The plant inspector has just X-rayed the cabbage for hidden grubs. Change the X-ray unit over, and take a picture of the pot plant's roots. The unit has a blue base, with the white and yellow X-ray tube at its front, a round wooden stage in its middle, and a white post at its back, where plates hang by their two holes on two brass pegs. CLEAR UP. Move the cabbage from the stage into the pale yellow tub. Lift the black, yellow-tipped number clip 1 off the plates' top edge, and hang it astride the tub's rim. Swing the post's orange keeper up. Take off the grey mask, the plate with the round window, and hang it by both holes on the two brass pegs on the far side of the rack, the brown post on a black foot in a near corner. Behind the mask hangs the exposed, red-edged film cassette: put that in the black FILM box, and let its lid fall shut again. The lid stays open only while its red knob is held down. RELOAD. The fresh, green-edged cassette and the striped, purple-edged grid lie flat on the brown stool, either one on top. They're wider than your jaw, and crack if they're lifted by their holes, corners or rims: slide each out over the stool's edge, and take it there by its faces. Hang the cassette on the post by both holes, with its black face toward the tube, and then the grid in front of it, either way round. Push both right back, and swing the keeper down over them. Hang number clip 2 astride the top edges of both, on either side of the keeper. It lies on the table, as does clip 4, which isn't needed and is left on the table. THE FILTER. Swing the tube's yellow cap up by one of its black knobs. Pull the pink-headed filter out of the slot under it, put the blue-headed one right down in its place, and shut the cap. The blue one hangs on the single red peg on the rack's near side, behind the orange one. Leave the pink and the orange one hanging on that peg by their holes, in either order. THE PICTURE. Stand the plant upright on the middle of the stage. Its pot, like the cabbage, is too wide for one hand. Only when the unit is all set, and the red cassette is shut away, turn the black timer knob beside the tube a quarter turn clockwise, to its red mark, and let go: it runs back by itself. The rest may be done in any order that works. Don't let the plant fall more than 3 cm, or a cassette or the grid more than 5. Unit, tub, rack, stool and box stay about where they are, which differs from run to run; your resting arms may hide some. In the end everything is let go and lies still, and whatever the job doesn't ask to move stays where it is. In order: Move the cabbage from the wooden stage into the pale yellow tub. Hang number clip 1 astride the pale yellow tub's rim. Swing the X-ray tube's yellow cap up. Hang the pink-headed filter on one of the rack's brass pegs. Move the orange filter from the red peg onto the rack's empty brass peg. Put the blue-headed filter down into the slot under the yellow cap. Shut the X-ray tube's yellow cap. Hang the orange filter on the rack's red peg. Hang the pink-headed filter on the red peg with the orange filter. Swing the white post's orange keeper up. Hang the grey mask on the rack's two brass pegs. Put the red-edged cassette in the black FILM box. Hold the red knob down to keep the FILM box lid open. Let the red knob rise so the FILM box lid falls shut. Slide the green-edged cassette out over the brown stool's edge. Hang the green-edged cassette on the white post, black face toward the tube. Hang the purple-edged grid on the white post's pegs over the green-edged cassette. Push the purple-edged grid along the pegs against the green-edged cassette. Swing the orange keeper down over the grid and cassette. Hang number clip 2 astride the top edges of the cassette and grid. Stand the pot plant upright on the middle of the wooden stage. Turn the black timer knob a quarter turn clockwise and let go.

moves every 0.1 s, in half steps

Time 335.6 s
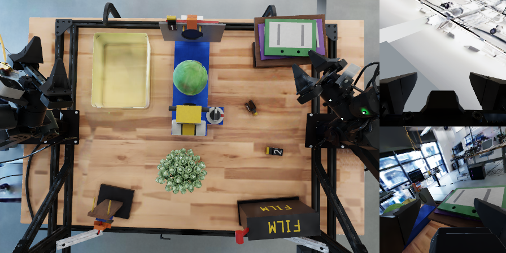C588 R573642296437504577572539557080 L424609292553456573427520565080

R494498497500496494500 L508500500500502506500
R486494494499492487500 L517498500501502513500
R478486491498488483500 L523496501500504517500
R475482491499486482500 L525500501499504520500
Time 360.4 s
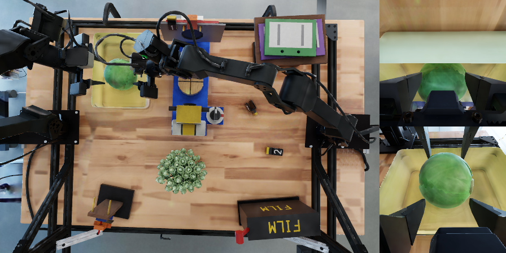C588 R452670295424565503504500600066 L426672295553585497505501600065

R497494500
R499494501
R497492500
hold
R497494500
R499494501
R499496501
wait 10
R507492502 L496488501
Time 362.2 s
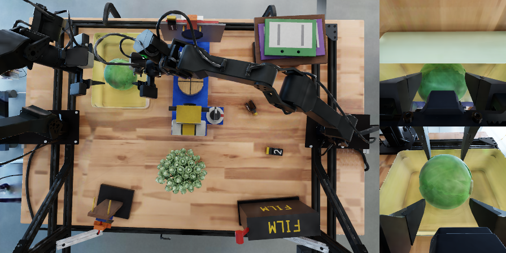C588 R452670295424565503504500600066 L426672295553585497505501600065

R513478502 L490478501
R517476498 L489470503
R517478498 L489472500
R517480498 L490472501
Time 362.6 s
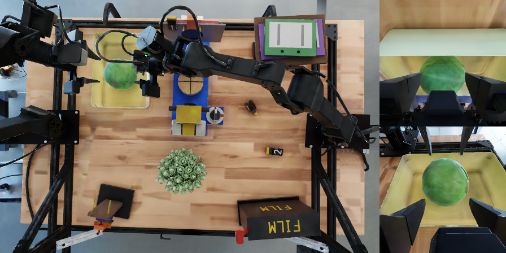C588 R455665295424565503504500600066 L424667295553585497505501600065

R516476499504500499500 L494472503
R516474499506500497500 L497472506
R516474496506500497500 L497470508
R516474496506502497500 L498470510
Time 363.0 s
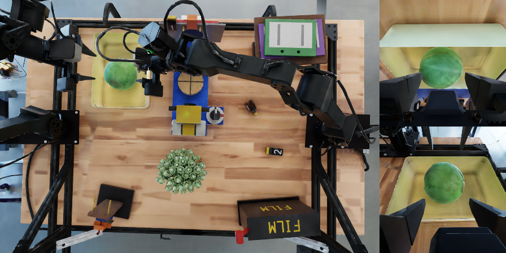C588 R458660294425566505505497600066 L423661296553585497505501600065

R514474495506502497500 L498470510
R511478500 L498476507
R510482499506502497500 L505480511500500500493
R507484499509502495500 L512484516500498500493
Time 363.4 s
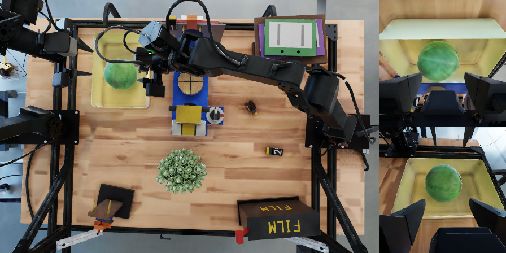C588 R460656294426567509506493600066 L423656299553585497505500600062

R507482499511502495500 L518482519500498500495
R507480496511502495500 L517484517
R509482497511504495500 L518484519
R509482497509504495500 L516484520501500499500
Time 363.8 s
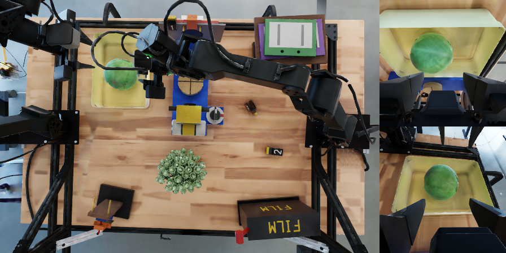C588 R461653294429569516507485599066 L427653302553585497505500600059

R510484499507504496500 L518484519501500499492
R513484499507506496500 L518486516501500499492
R516482499506506497500 L521486516499500499495
R518484499506508497500 L521486519
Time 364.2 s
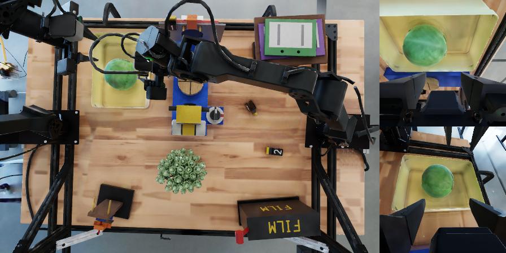C588 R464649294432570521510480597066 L431651306554584498505500600052

R518484499504508496500 L522486518
R517484500506508494500 L521484516
R516482499506506497500 L519486517501500499500
R513486499 L515490513
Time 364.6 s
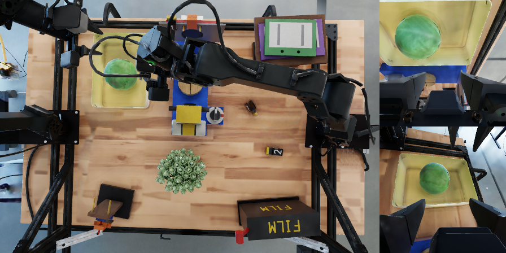C588 R467646294434570527514476596066 L435648309554584498505499600052

R516490499500506500500 L517492512500500500492
R518494499497508500500 L521488513500500500492
R520492501499510501500 L522486515501498499495
R521490499499510501500 L522488515
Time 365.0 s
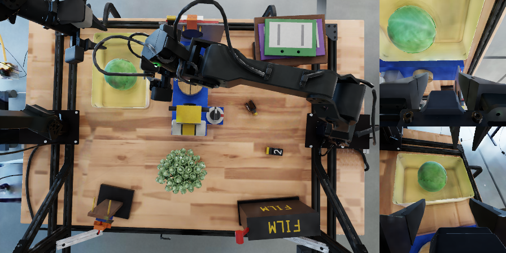C588 R470644294436570530519476595066 L439646312554584498505499600045

R523492501499510501500 L522488515
R523494501497510503500 L524488516
R521492499497508503500 L525488515500500497500
R516494499499506501500 L518492510
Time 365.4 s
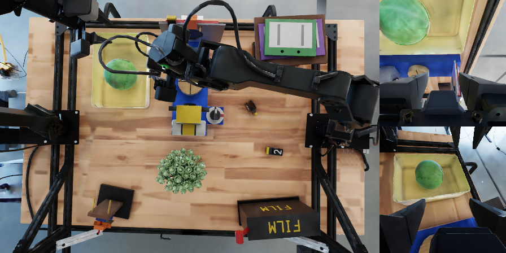C588 R474642294437570533525478594066 L443644314555584499505499600045

R516496499497506503500 L518492510499500499492
R517498498496506504500 L522490512499500499492
R517498498496508504500 L525488512501500499494
R517496498496508504500 L527488511
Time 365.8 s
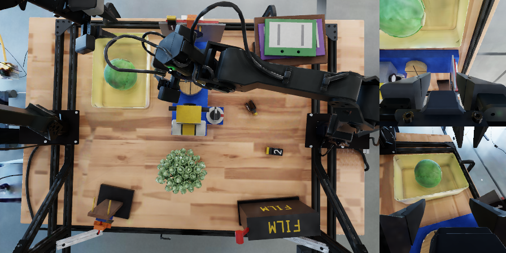C588 R478642293437569535530481593066 L447642317556583499505499600037

R518494499496508504500 L528488512
R518496499496506504500 L527490513
R518498499496506504500 L525490512499500499500
R514498500498504504500 L518494508
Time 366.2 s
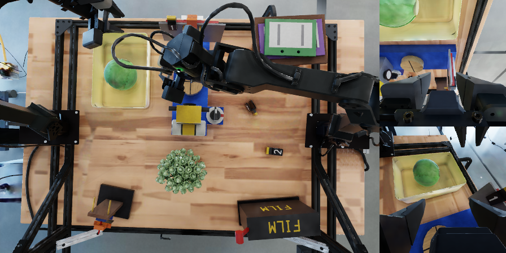C588 R481641293436568536535484592066 L453640319556583499505498600037

R513500499498504504500 L520494506500500497492
R511500497497504503500 L524492508500500497492
R513500496496504504500 L528490509500500497495
R513498499497504506500 L530490508
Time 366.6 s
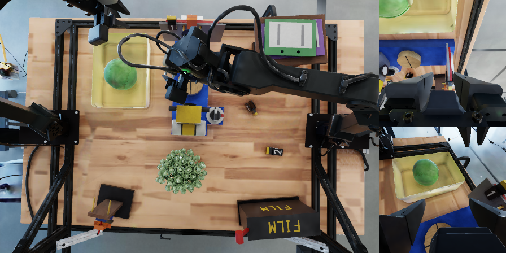C588 R483641293436567536538487592066 L457639321557582499505498600029

R513500499497504503500 L530492508
R511500497497504503500 L530492508
R511498497497504506500 L528492509499500499500
R510502499 L520494506
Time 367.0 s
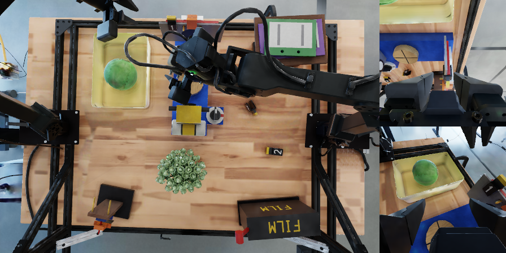C588 R485641292435566537541489591066 L463638322557582498505498600029

R507500499499502501500 L521494505500500497493
R507500499 L525494503500500497493
R507500499499502501500 L528494504
R506502497 L530494505
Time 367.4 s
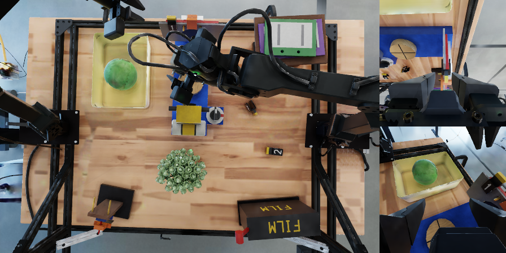C588 R487641292435566537542490590066 L468637323559581498505498600023

R506500497499502501500 L528494504500500497500
R507500499 L525494503
R506500500499502501500 L523494503
R504500499 L520494503
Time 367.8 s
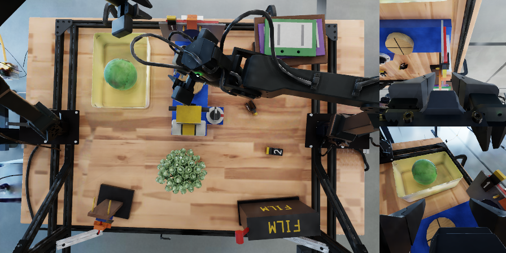C588 R488641292434566538543491590066 L473636324559580498505498600023

L517496503499500499500
L516498502
L516498502
L516498499
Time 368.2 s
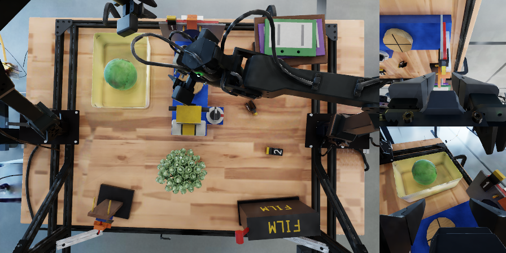C588 R488640292434565538543491590066 L476635324560580498505499600023

L514496500499500499500
L511496500
L510500502
L508500500
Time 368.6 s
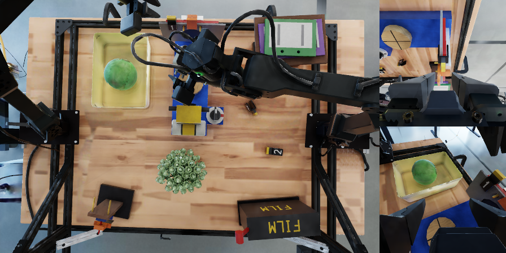C588 R488640292434565538543491590066 L478635324560580498505499600023

L510500499
L508498500500500497500
L507498502
L507500502
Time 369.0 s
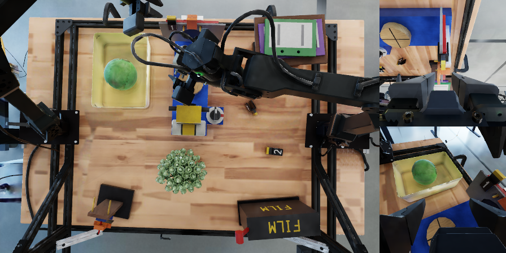C588 R488640292434565538543491590066 L479635324561579498505499600023

L508498500
L508500500
L510500499
L508500500
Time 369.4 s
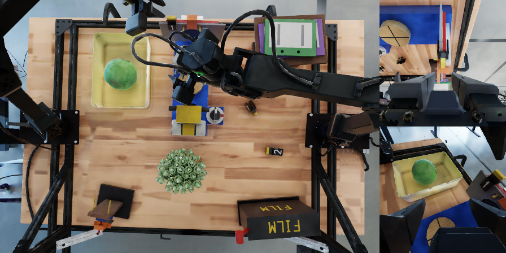C588 R488640292434565538543491590066 L481635324561579498505499600023

L508498500
L508498500
L504500502
hold
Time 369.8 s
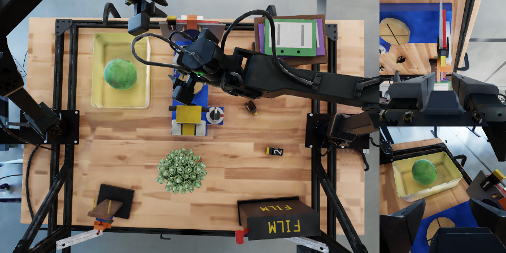C588 R488640292434565538543491590066 L482634324561579498505499600023

hold
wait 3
L506508500
L510514499
L510518499
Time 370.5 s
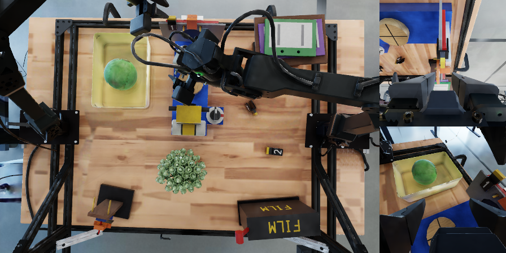C588 R488640292434565538543491590066 L483636324561579498505499600023

L510516499
L508514500500498500500
L503510500
L503510500
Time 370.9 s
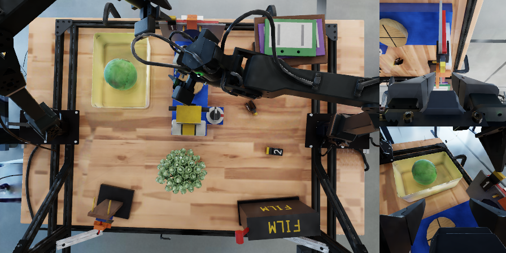C588 R488640292434565538543491590066 L485639324561579498504499600023

L503510500
L506510500
L504512499
L503510500
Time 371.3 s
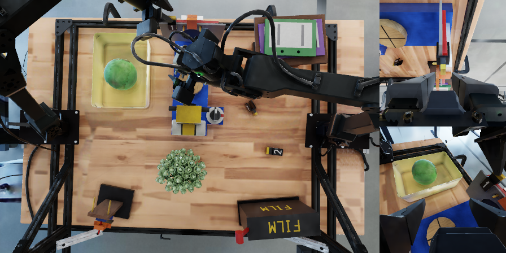C588 R488640292434565538543491590066 L485640324561579498504499600023

L503510500
L503506500
L503508500
L504510499
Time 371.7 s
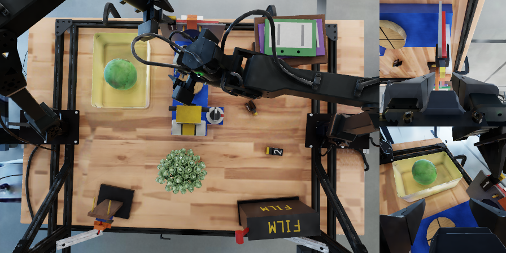C588 R488640292434565538543491590066 L486642324561579498504499600023

L503508500
L503506500
L501508499
L503510500
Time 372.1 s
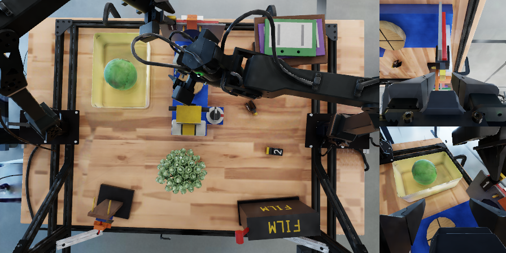C588 R488640292434565538543491590066 L486643324561579498504499600023

L503510500
L501510499
L501506499
L500504500499500499478
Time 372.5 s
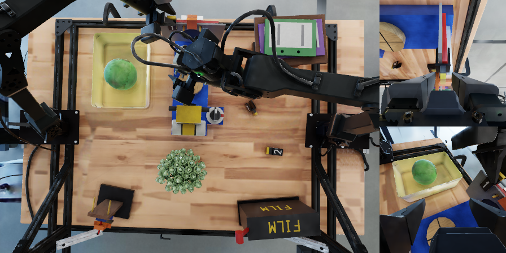C588 R488640292434565538543491590066 L487645324561579498504499600018

L500502500500500500478
L500502500500500500489
L500500500500500500494
L500500500500500500493
L500500500500500500493
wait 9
R500506503498500507500 L496488501
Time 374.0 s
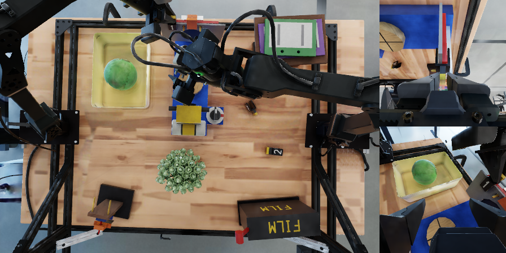C588 R488640292434565538543491590066 L487645324561579498504499600008

R501512507497502511500 L492478500
R502514514495502513500 L489472500
R503512511494500511500 L489472500
R507512513494500514500 L486474500
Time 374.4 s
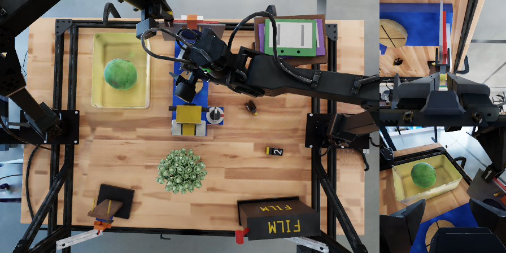C588 R488643294429560537544498590066 L485639324561579498504499600008

R511516514494502517500 L484476501
R511516514494500520500 L483474502
R512514516494500520500 L483472502
R512512510495500515500 L477484505
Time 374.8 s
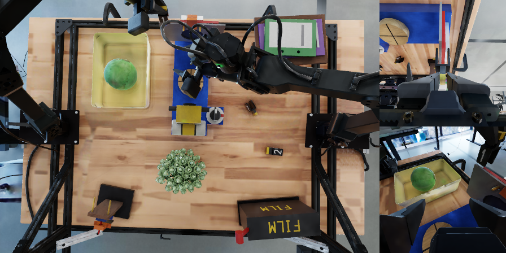C588 R491646297422552535545508589066 L481634325561579498504499600008

R511508506497500511500 L473494506499500501493
R510506504497500508500 L470500509
R510506504497500508500 L472498508497500503493
R513506505497500508500 L473498506
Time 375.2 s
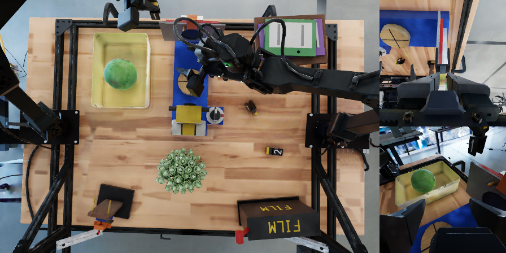C588 R493647298419548534544512589066 L476634326561580497503501600008

R513506507498500510500 L472498505
R508504506500500508500 L477498505500502503493
R507504502 L476504506
R507502502498500504500 L474508505
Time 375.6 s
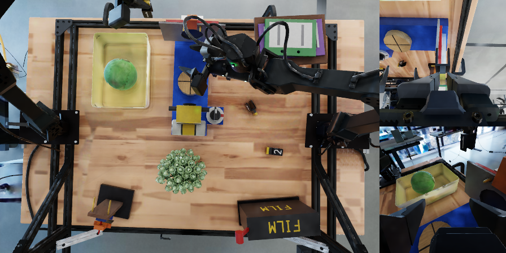C588 R494648299417544534544515589066 L471634327559580496504501600008

R507502502 L472514505
R507502502498498504500 L473510504499500501493
R507502502 L473512504
R507504502498500504500 L473512504
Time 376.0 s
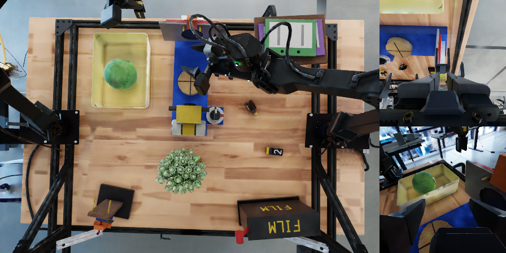C588 R495648299415542533543517589066 L465636328559581496504502600008

R507502502 L472512505
R504502502 L484508504
L486508502499500499493
L482516498
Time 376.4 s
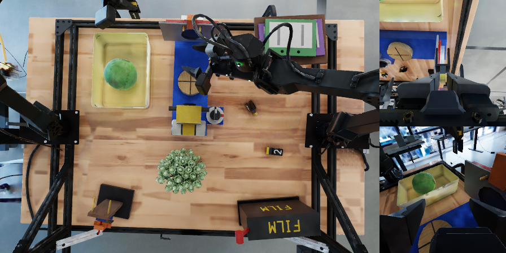C588 R496648299415541533543518588066 L461638329559580495504503600008

L476520501
L477518502
L477518502
L477518502499498501493
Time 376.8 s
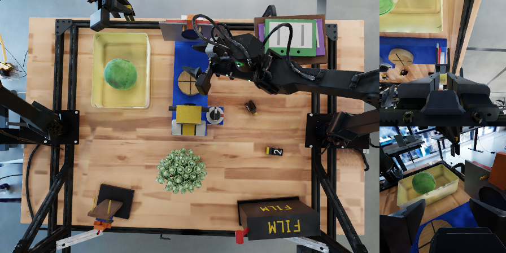C588 R496648299415541533543518588066 L456642329559580495504503600008

L476520501
L484512501
L486514500
L484518498
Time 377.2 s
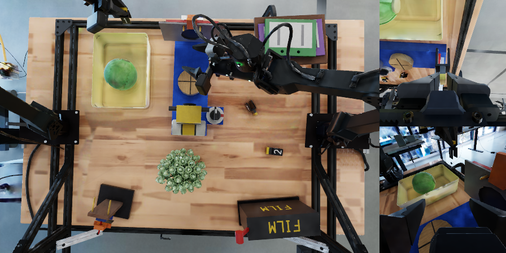C588 R496648299415541533543518588066 L453645329559580495503504600008

L479524498501500499493
L480522499
L482522498
L483518497
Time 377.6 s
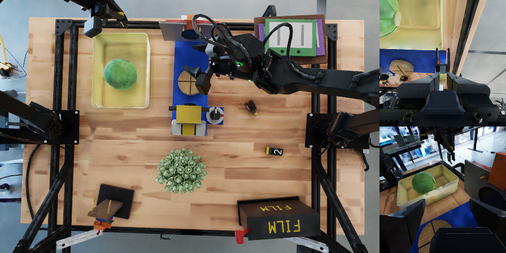C588 R496648299415541533543518588066 L449649329560580496503503600008

L484516498501500499493
L489512500
L490512498
L489514497
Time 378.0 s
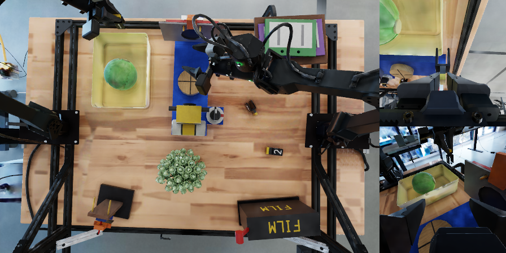C588 R496648299415541533543518588066 L446651329560580496502503600008

L492512497
L492512500501500499493
L492510497
L492510497
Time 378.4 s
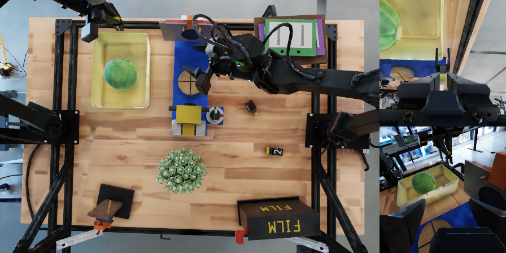C588 R496648299415541533543518588066 L444654328561579497502502600008

L493508498
L496508498
L496506498
L496506498501498499493
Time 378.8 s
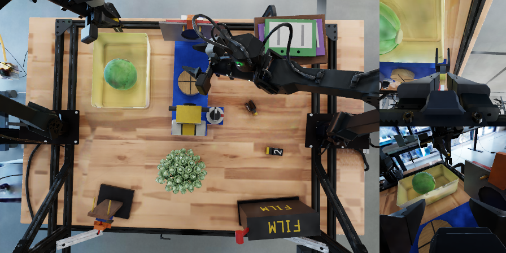C588 R496648299415541533543518588066 L443655328561579497502502600008

L494506500
L494506497
L494506497
L496506498
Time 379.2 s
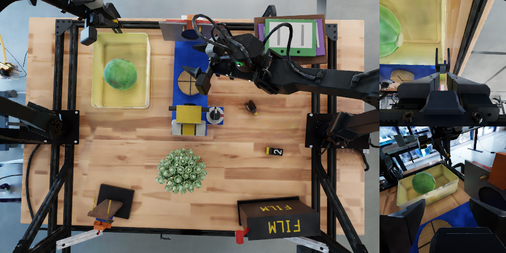C588 R496648299415541533543518588066 L442656328561579498501501600008

L494508500
L496508498
L496506498
L496504498
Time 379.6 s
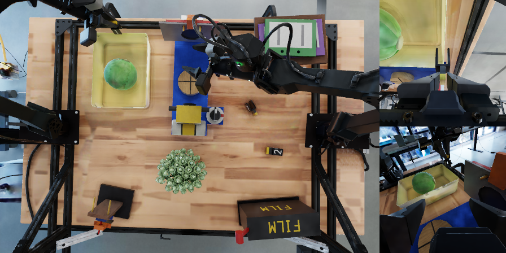C588 R496648299415541533543518588066 L441657328561579498501501600008

L496504498
hold
hold
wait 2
L503508500
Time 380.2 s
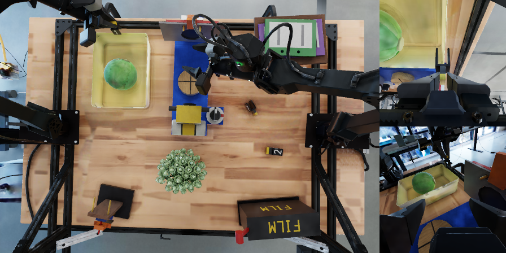C588 R496648299415541533543518588066 L441658328561579498502501600008

L503516500501500499493
L503520500
L503518500500500497493
L500516500
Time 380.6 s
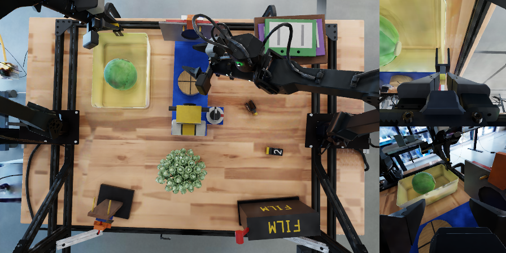C588 R496648299415541533543518588066 L442661328562578499502500600008

L499516499
L500514500
L501512501
L500510500
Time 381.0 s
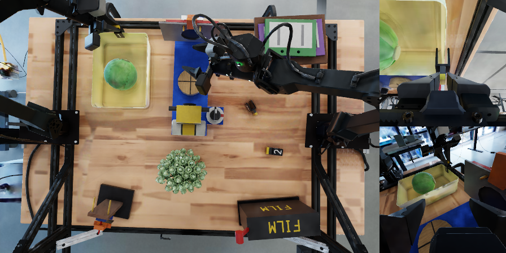C588 R496648299415541533543518588066 L442663328563578499502500600008

L499510501
L499508501
L500508500
L499510499
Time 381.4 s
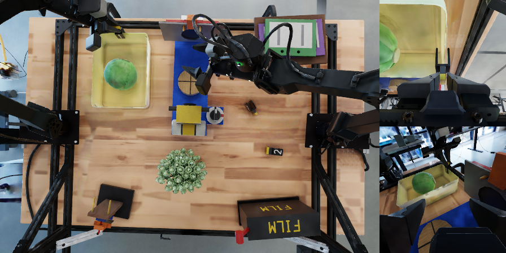C588 R496648299415541533543518588066 L442665328563578499502500600008

L500510500
L501508501
L500508500
L500508500
